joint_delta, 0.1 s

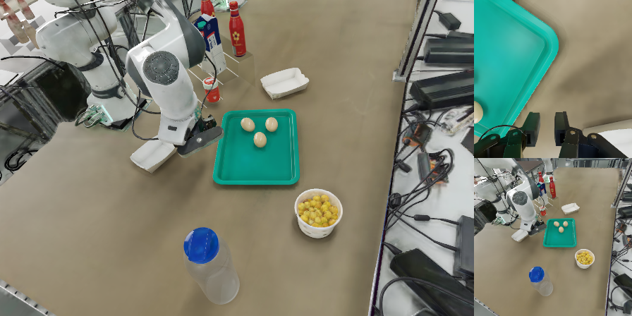R joints -15 13 -6 -128 16 125 6, 457 -124 97, -16 28 -95, -61 -78 -13, 19. Camera 880 -597 728, -35 55 -76, 90 41 -12

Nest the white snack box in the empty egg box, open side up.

R471487488485507479416501
